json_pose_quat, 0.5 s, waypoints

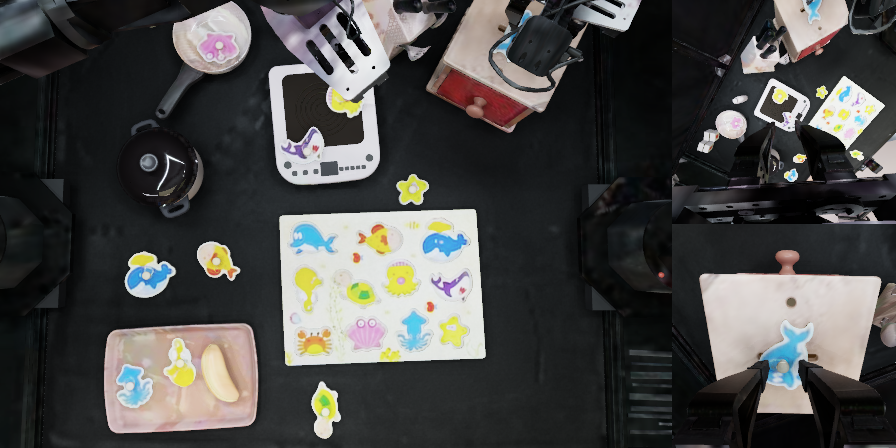R 273 -252 131, -2 -1 -100, 45 89 -1, 25. L 190 -4 260, 18 -25 -95, -80 -59 0, 26. Camera -12 3 677, 7 -2 -100, 1 -100 2
{"right": {"position": [0.273, -0.252, 0.131], "rotation": [0.007, -0.230, -0.973, 0.005], "gripper": 0.025}, "left": {"position": [0.190, -0.004, 0.260], "rotation": [0.069, 0.882, -0.445, 0.138], "gripper": 0.026}}

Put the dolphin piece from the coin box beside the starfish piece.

{"right": {"position": [0.276, -0.253, 0.126], "rotation": [0.005, -0.233, -0.972, 0.003]}, "left": {"gripper": 0.025}}
